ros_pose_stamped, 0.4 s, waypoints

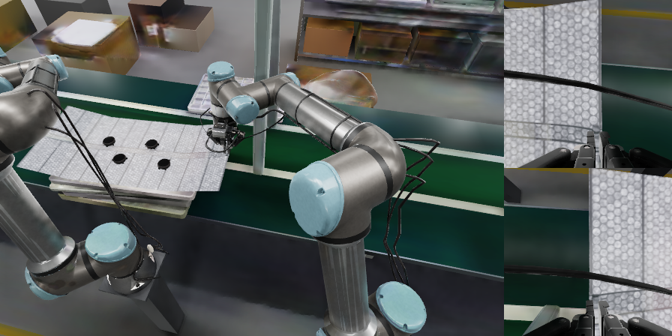R 413 166 212, 0 1 -100, -6 100 1, 8. L 359 870 211, 1 0 -100, -7 100 0, 8. Camera -295 -83 978, 64 14 -76, 22 -98 0
right_pose: {position: {x: 0.4129, y: 0.1655, z: 0.2121}, orientation: {x: -0.032, y: 0.999, z: 0.003, w: 0.000}}
right_gripper: {position: 0.0082}
left_pose: {position: {x: 0.3594, y: 0.8705, z: 0.2113}, orientation: {x: -0.036, y: 0.999, z: 0.001, w: 0.003}}
left_gripper: {position: 0.0085}

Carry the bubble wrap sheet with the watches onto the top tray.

right_pose: {position: {x: 0.4130, y: 0.1632, z: 0.1927}, orientation: {x: -0.032, y: 0.999, z: 0.002, w: -0.001}}
right_gripper: {position: 0.0003}
left_pose: {position: {x: 0.3607, y: 0.8718, z: 0.1917}, orientation: {x: -0.035, y: 0.999, z: 0.000, w: 0.003}}
left_gripper: {position: 0.0000}
